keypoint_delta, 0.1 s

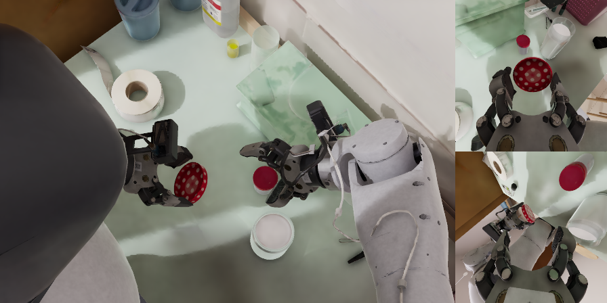R 50 918 257, -71 69 14, 50 63 -59, 91. L -73 984 257, 85 52 -5, 4 -15 -99, 74. Camera 1105, 0 95 30, 100 0 0

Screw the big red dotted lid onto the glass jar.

R519517465495408535419447524 L509509502521428524534432439
